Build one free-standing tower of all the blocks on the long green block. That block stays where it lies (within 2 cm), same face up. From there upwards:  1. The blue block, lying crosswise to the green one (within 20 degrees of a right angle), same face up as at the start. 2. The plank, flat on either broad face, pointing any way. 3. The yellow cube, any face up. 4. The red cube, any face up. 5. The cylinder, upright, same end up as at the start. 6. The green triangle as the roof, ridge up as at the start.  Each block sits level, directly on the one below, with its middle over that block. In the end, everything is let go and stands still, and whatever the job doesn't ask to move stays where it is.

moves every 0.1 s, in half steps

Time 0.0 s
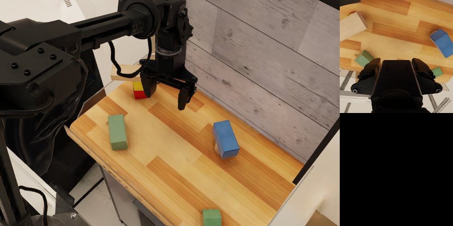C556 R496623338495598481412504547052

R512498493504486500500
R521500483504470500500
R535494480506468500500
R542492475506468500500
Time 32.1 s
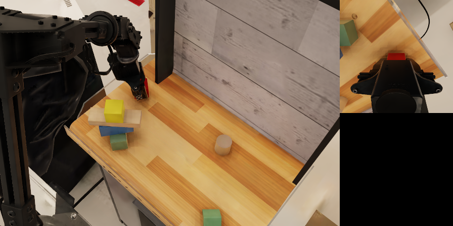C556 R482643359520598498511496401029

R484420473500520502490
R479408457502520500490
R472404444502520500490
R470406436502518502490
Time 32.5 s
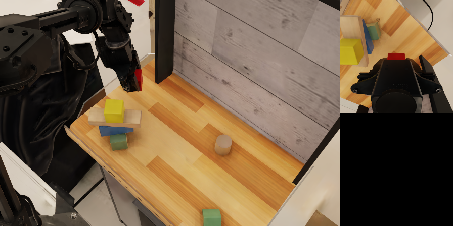C556 R479626350520598495496496400029

R467410430502516502490
R467440434504516502490
R474468448504512500490
R477484457500508502490
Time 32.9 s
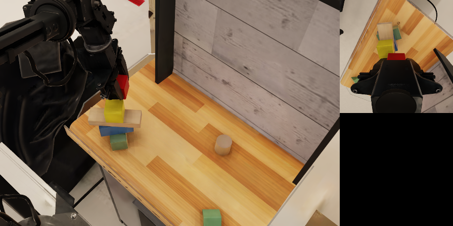C556 R475617338520598494484497401029

R480486465500506502490
R485488479
R491502491
R494512496498500500490
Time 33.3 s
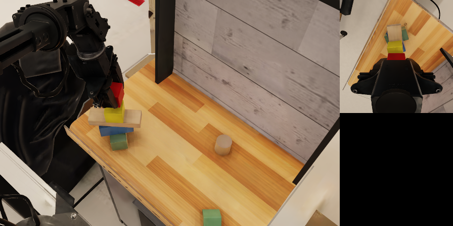C556 R474616334520598493482497402029

R494514496
R496514500
R496516502
R496516502
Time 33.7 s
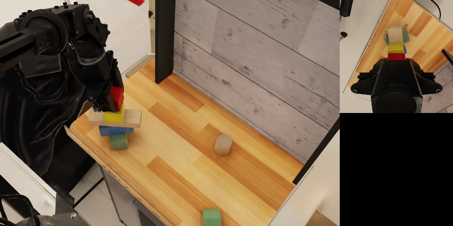C556 R473619334519598493481497402029

R496514500
R494510500
R496504502
R496502502
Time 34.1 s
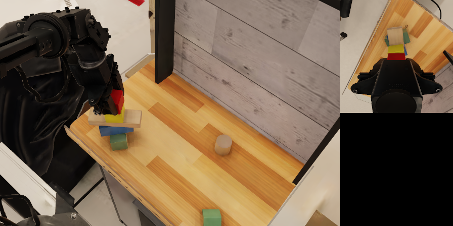C556 R473620334519598493481497402029

R496502502
R496500502
R496500502
R496502500
R496502500
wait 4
R500500500500500500514
R500500500500500500511
R500500500500500500509
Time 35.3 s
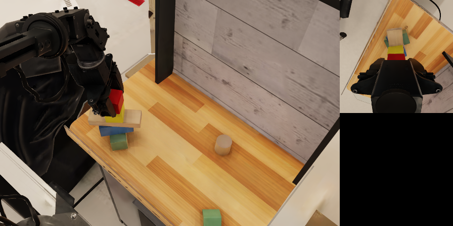C556 R473620334519598494482497402038

hold
hold
hold
R498478504502500500514
R495456508504500502514
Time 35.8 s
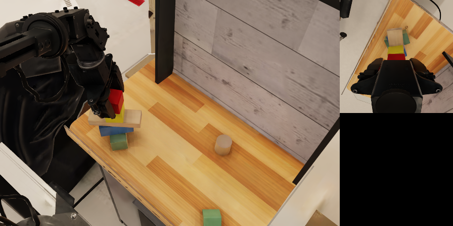C556 R473619334519598493482496402047

R506444502502512504508
R520436501504522504500
R548462495502526504500
R569488489502530506500
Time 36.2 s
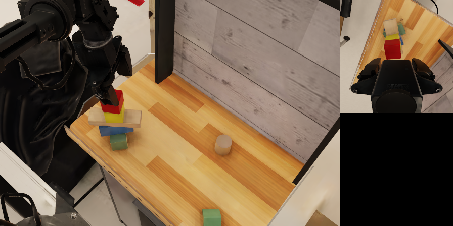C556 R478611335516598494470499405051

R563500486498526506500
R563506488500526506500
R569512489502528506500
R564512492502524504500
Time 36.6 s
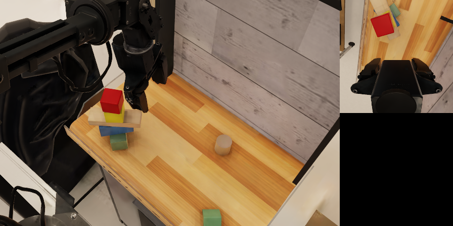C556 R490612332512599491454498411051

R566516491502526504500
R570522491504528506500
R562522492502526506500
R561526490502526504500
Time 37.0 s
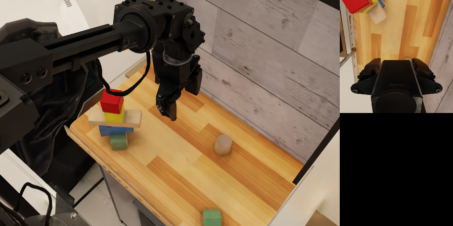C556 R502616331508599491440498420051

R564532492504530504500
R555530490504526504500
R553536490504526504500
R556544492504530504500
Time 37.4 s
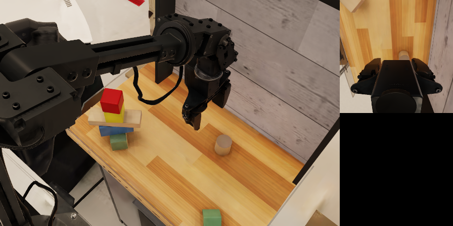C556 R512622330505600493429498429051

R549540491502526504500
R536540492502524504500
R528538494504522502500
R522536496504520502500
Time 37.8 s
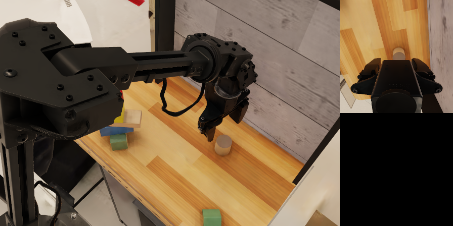C556 R519630329502600494419498441051

R518530497502518502500
R514516497502510502500
R506512498502508502500
R504514498502508502500
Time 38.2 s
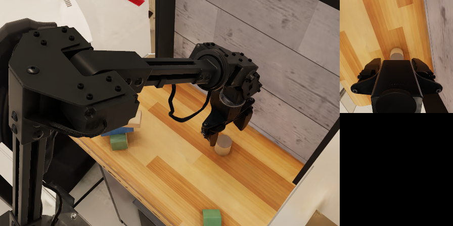C556 R521635329500600495414498448051

R502516498502508502500
R502514496500508502500
R502512496500508502500
R500516496500506502500
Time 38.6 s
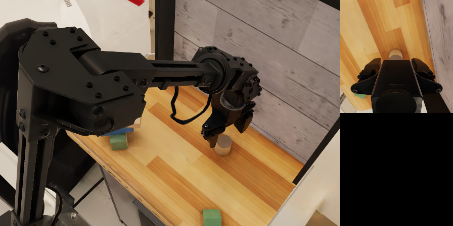C556 R521637329500600496413498451051

R502514496500506502500
R502508496
R502504496
R502502496
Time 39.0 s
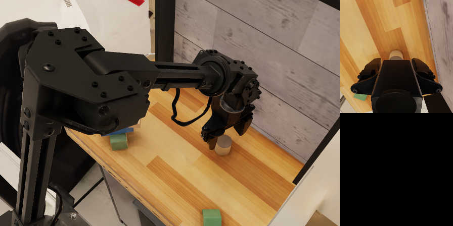C556 R521638329499600496412497452051

hold
hold
hold
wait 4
R498506502
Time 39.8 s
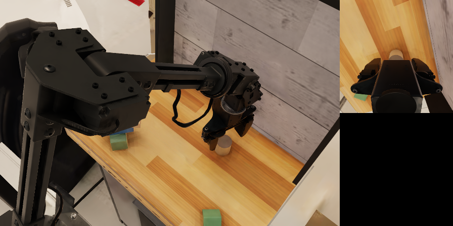C556 R522639328499600496412497454051

R496512502500498500500
R496512502
R496514502
R496514504
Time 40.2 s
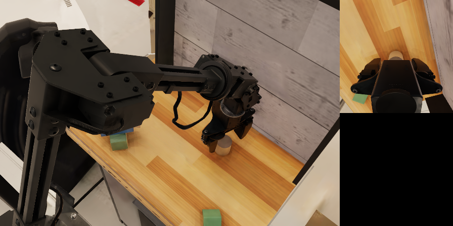C556 R522641328499600496411498454051

R496512502
R498514502
R498514502
R496512502
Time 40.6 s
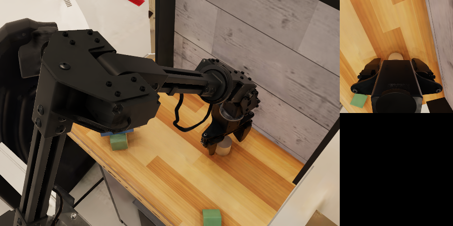C556 R522643328499600496411498454051

R496512502500500500489
R498514502500500500489
R498512502500498500493
R496508500498498500460
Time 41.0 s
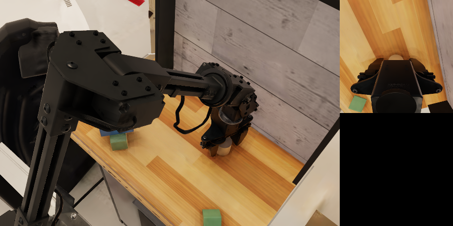C556 R522646328499600496411497454035

R498502502500498500460
R498500502500498500474
R498500504500498500474
R498500502500498500474
R500500502
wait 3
R496480500
R498462500502502500490
R476444504
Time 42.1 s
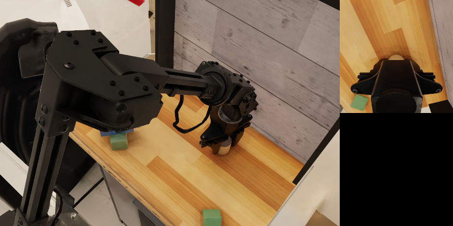C556 R521643328498600496411497455028

R459430509
R439420512
R427416511
R421418512500498498490
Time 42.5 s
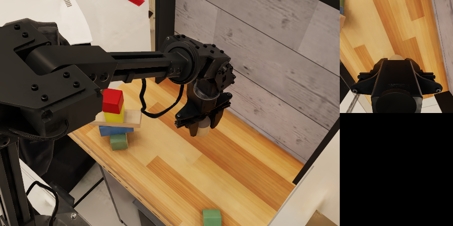C556 R509629330498600496410497456028

R419420514
R415426512
R412428510
R408432510
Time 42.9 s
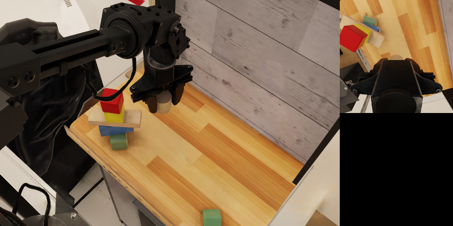C556 R492616333498600496410497456028

R406434510
R420456508
R438478504500494498490
R450490499
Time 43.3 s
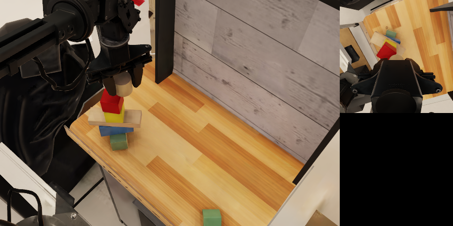C556 R478609335499600497411498455028

R460490499
R476492496
R490502495
R498510494
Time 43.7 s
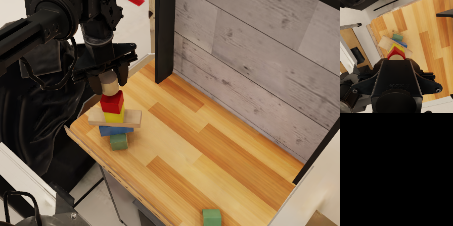C556 R473609335499600496411497454028

R500514496
R500514498
R500512500
R500512500
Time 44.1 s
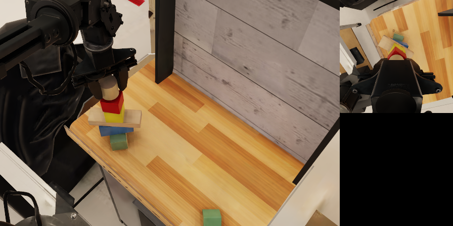C556 R473611335499600497412498454028

R502514500
R500508498
R500502500
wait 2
R500500498500502500514
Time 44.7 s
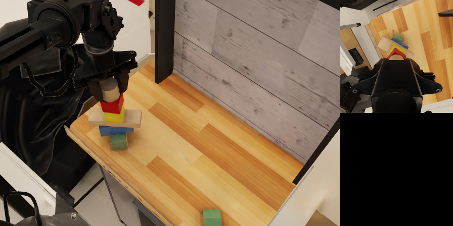C556 R473613335499600497411498454028

R500500500500502500511
R500502500500500500509
hold
hold
hold
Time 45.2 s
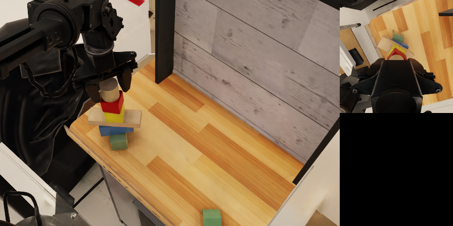C556 R473613335499600497411497454037

R502476502502500500515
R504454506504500500515
R517440489502506498509
R530436476502512498500
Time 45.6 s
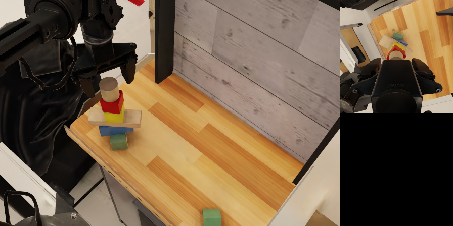C556 R474607334498600496410497456051

R543466459502514498500
R553496448500514498500
R554510442498514500500
R535508461498510500500
